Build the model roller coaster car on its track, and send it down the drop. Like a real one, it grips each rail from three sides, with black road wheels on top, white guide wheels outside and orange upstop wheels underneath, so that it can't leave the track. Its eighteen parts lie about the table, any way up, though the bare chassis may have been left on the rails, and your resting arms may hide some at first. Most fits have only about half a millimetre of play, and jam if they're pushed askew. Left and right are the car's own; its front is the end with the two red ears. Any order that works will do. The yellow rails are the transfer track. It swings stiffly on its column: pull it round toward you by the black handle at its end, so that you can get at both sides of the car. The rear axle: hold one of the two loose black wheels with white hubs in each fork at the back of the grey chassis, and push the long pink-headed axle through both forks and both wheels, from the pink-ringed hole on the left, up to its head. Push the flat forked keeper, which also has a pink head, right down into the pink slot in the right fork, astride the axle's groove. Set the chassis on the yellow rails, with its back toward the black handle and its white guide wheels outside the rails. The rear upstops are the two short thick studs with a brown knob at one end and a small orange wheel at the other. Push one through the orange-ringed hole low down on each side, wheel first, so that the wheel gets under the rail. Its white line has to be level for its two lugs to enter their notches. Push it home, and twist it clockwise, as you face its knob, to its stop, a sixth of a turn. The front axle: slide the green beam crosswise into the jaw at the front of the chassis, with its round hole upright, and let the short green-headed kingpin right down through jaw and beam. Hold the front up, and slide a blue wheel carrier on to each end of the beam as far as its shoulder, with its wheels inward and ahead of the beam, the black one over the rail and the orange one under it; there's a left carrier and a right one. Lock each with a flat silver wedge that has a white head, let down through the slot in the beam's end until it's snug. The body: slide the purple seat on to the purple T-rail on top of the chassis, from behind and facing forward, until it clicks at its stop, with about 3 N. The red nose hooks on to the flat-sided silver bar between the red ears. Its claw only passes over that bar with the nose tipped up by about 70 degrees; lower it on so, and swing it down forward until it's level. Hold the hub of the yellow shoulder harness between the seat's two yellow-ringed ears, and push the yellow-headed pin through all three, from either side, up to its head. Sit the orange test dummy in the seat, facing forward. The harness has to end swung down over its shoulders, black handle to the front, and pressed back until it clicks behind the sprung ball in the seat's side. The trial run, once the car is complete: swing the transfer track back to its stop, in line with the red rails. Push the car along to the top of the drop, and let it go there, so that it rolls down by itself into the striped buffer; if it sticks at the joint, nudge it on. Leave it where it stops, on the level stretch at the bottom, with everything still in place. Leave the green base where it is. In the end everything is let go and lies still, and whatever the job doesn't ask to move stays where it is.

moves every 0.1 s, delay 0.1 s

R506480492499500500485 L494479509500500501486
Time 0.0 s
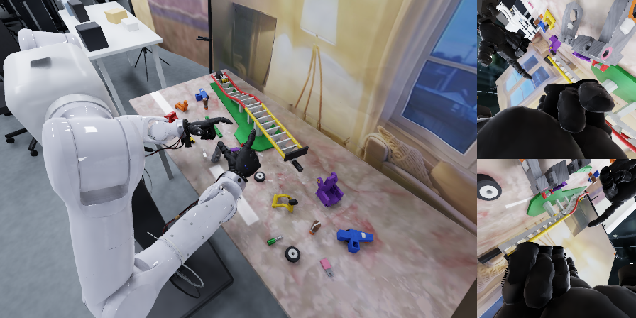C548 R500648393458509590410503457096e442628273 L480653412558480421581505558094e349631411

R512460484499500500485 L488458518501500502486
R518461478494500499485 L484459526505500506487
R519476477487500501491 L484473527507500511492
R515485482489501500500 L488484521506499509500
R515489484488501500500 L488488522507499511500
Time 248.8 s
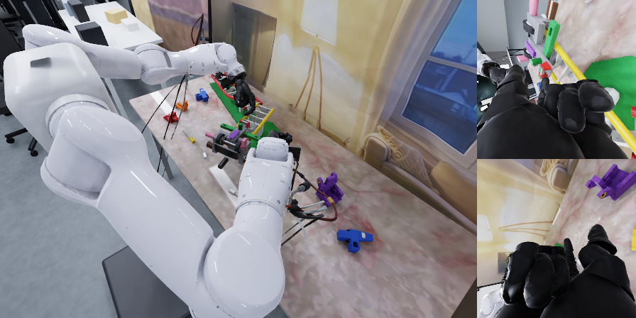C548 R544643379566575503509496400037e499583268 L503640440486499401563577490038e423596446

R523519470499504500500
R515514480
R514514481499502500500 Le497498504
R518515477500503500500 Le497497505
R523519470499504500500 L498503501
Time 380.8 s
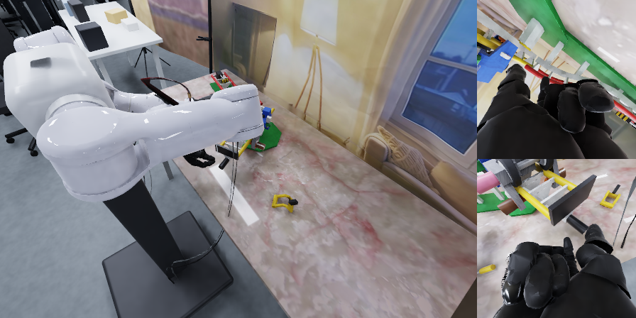C548 R476663392591532473513417446031e500579352 L485663475589500454546501589036e362623439

R516510500500497496500e500498500
R512507500500498497500e500498501
R509504498
R507504496
R507504495
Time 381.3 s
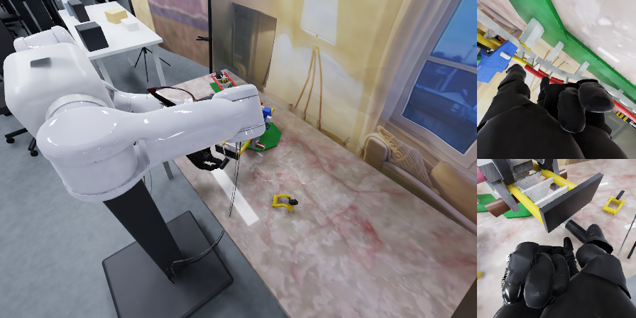C548 R482667392593528476511417446031e501579351 L485663475589500454546501589036e362623439

R505504495
R505504495
R505504494
R504503495
R502502498500500500481
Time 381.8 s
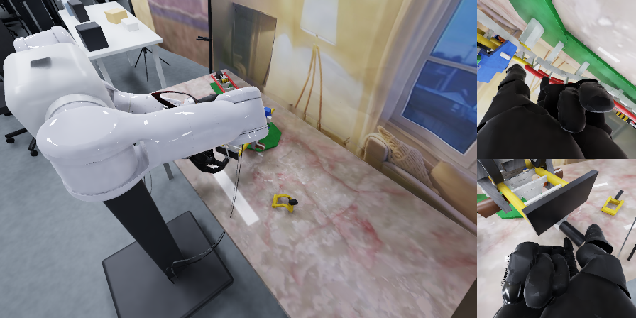C548 R484669390593528476511416446031e502579349 L485663475589500454546501589036e362623439

R501501499500500500481
R500501499500500500493
R500501500500500500493
R500501500500500499493
hold
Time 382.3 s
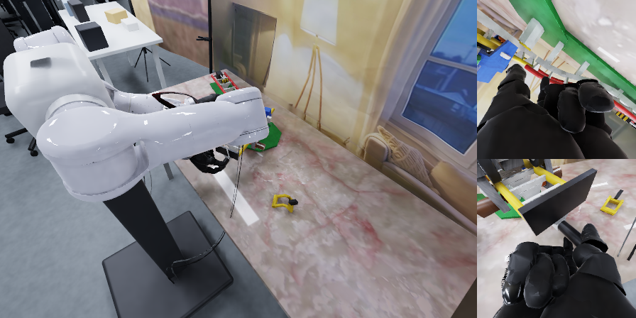C548 R484669390593528476511416446024e503579349 L485663475589500454546501589036e362623439

hold
hold
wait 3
R514501493500494500490
R527501486500487499490
R539499482499486496494
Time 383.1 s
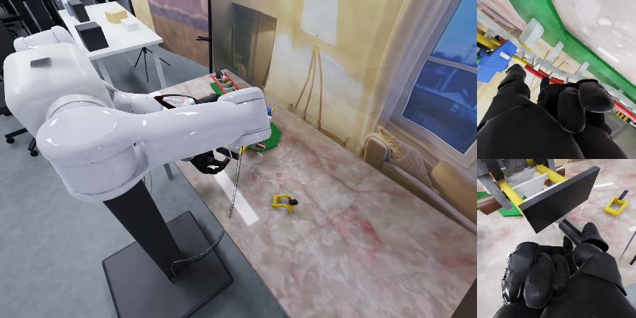C548 R488669388595528486517417447022e505576345 L485663475589500454546501589036e362623439

R539499484500487496495
R539499486500487497495
R540499487501486497505
R540498490501486497500
R540498491501487497500
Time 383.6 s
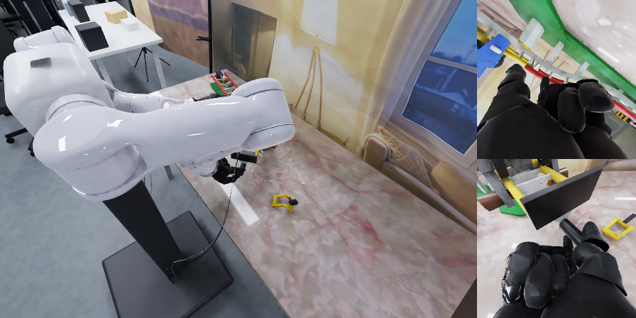C548 R504670382596525510527417452021e511565333 L485663475589500454546501589036e362623439

R541497493501486497500
R542497495501486496500
R543497497501487496500
R543497498501487497500
R543497501502486497500e500490490
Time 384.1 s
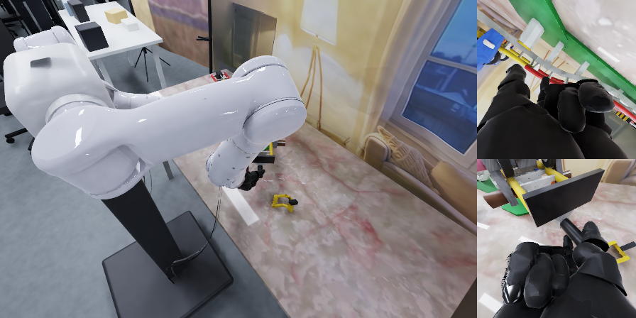C548 R522670379591522536537417459021e512554327 L485663475589500454546501589036e362623439

R542497502502486496500e501495491
R542497504502486497500
R541497506502486497500
R541497508502486497500
R538497509502487497500
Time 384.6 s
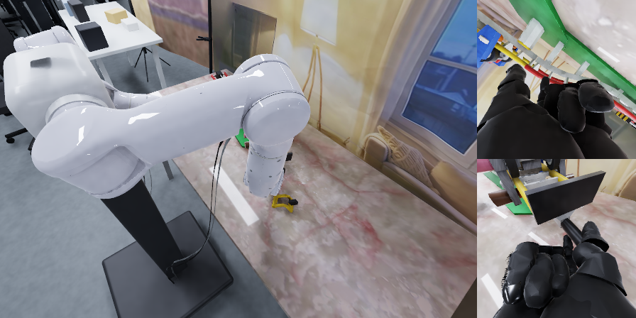C548 R540670381577518561545417468021e512552324 L485663475589500454546501589036e362623439

R526497507501492497500
R522497507501494498500
R522497508502493498500
R522497508502493498500
R515497506501496498500
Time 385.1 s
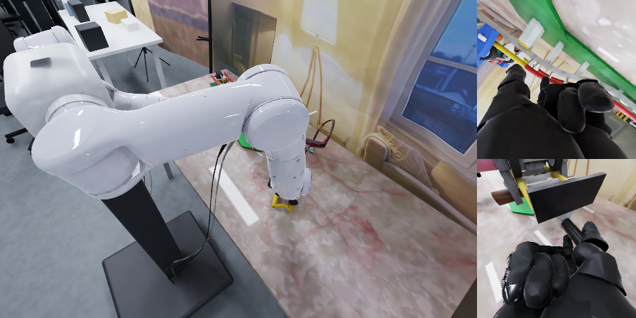C548 R552670384565516574549416475021e512557325 L485663475589500454546501589036e362623439

R512497506501497498500
R512497506502497499500
R512497506502497499500
R511497505501497498500e498504510
R510497505501498498500e497503512
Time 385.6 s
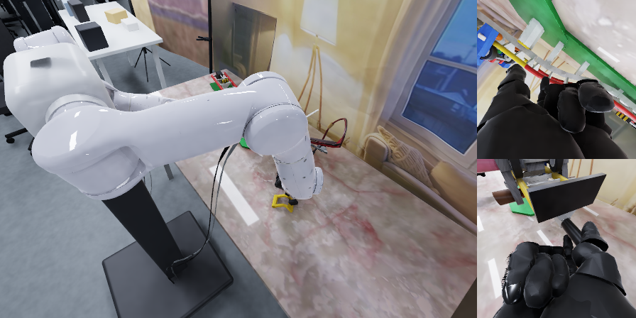C548 R556670385561515577550416477020e513560326 L485663475589500454546501589036e362623439

R510497505501498498500
R510497506501498499500
R508497504
R506497503
R504497503
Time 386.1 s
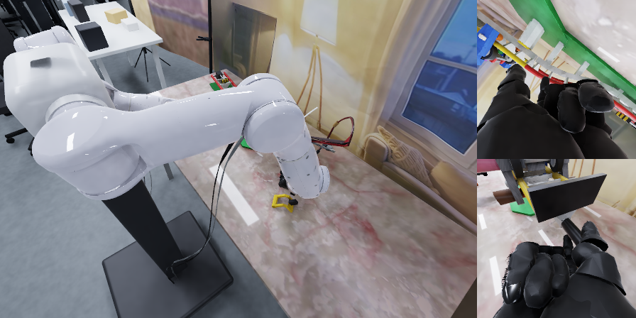C548 R559670387559515580551416479020e512561329 L485663475589500454546501589036e362623439

R504497503
R504497503
R504497503
R504497503
R504497503
R504497503
R504497503
R504497503
R504497503
R504497503
R504497503501500498514
R504497503501500498513
R504497502501500499506
R501498502
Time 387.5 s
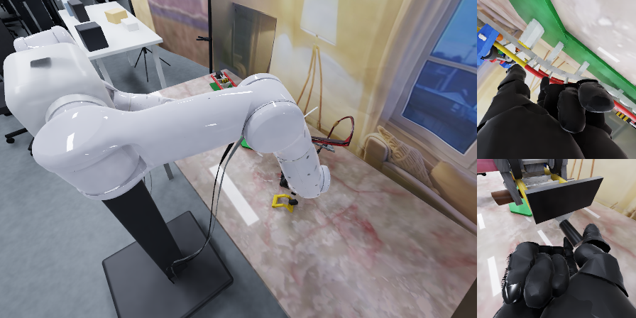C548 R560669387559514580550416478027e512561329 L485663475589500454546501589036e362623439

hold
hold
R499501493500500500505
R498503486500500500505
R500503486
R500502488
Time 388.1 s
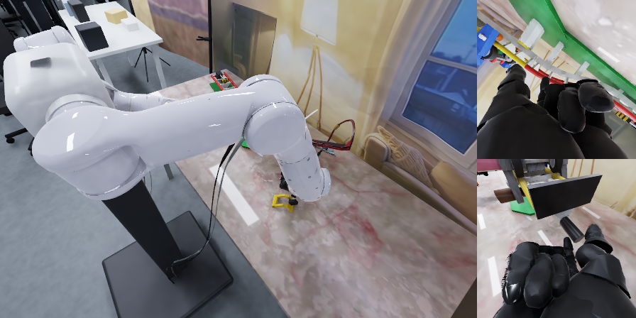C548 R559670384559514580550416478031e512561328 L485663475589500454546501589036e362623439

R499502489e498500506
R500503487e498500509
R498504489
R498503490
R499502491
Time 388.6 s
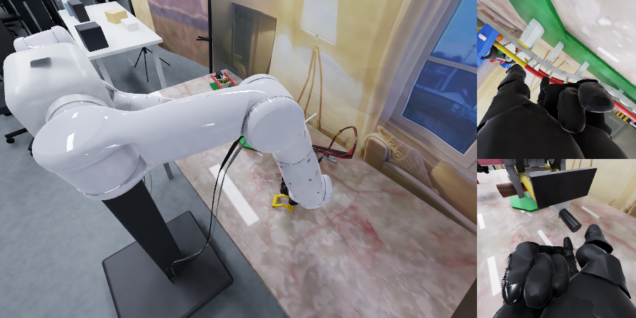C548 R559670380559514580549416478031e512561330 L485663475589500454546501589036e362623439

R500502491
R500502492e498501507
R499502494e498501509
R498503496
R499501498
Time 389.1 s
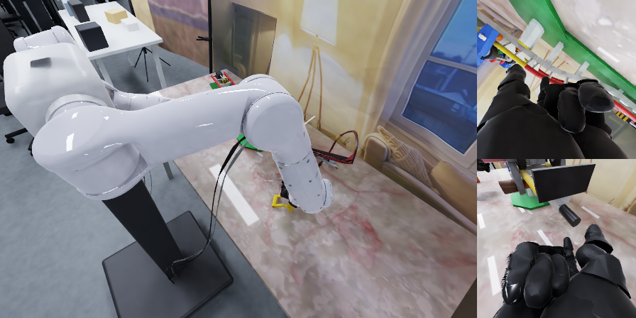C548 R559671376559514580549416478031e512562331 L485663475589500454546501589036e362623439

hold
hold
L487498508502500503500
L475496515503501505500
L467495521505501507500
L479496513503501504500
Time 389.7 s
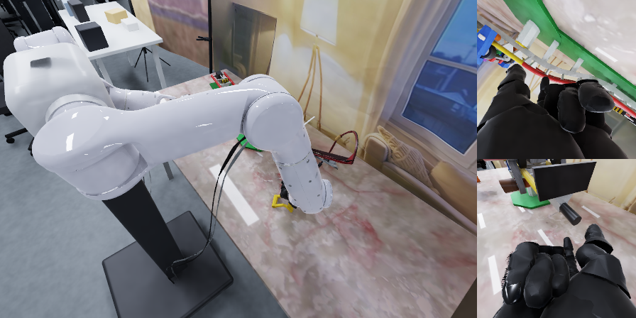C548 R559671376559514580550416478031e512562331 L479662479588506454546501589036e357620441

L480496512503500504500
L473496514504501506500
L467495521505501508500
L480497513503500505500
L480497511503500504500
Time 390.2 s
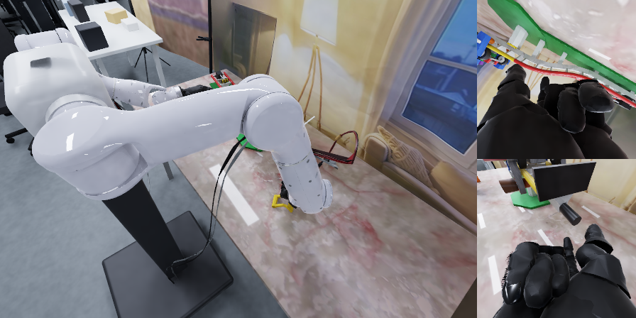C548 R559671376559514580550416478031e512562331 L467660486587518453547500588036e348610446

L473497514503501506500
L467495521505501507500
L480496512503501504500
L480501512503501504500
L474503515504501506500
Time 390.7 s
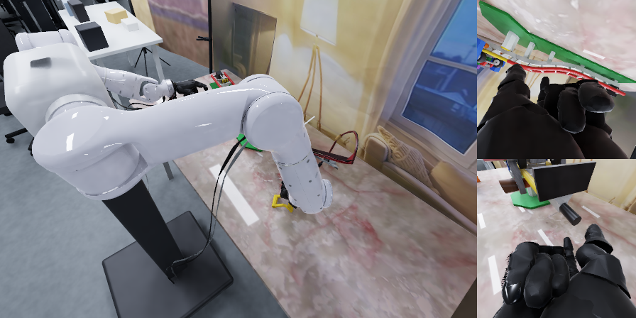C548 R559671376559514580550416478031e512562331 L455659493584527453549499587036e342600450

L467503522505500508500
L479502513503500505500
L479505513503500504500
L473508515503501506500
L467511521505501508500
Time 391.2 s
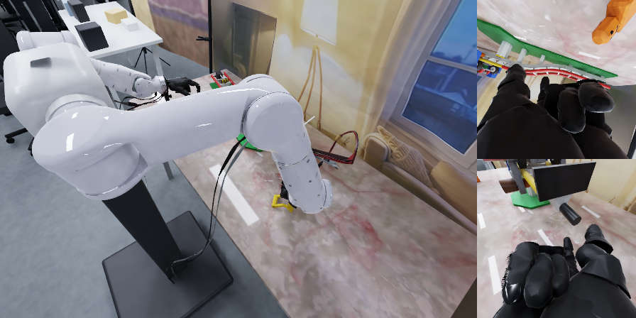C548 R559671376559514580550416478031e512562331 L444661500580538454550499587036e339593452

L480507514503500505500e497495500
L480507513503500504500
L474509515504501505500
L470511519504500507500
L479507513502500505500
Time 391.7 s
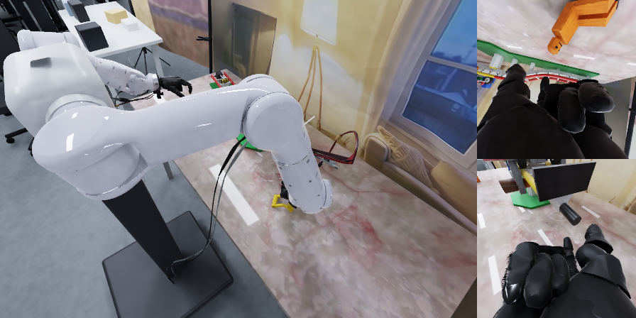C548 R559671376559514580550416478031e512562331 L431665507575548456552498586036e338589452

L483506510502500504500
L483506510503500504500
L484506509502500503500
L487505507501501503500
L489504506
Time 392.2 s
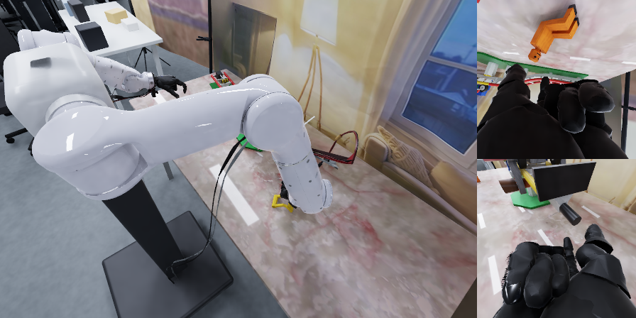C548 R559671376559514580550416478031e512562331 L423668512572555457552498585036e338588453

L491503506501500502500
L492503505
L493502505502500502500
L493502505
L493502505
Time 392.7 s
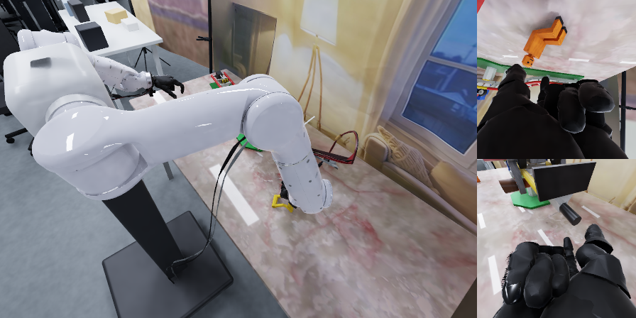C548 R559671376559514580550416478031e512562331 L419669514570558458553498585036e338588453

L495501503
L498501501
hold
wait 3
L508507496500500501500
L514512492
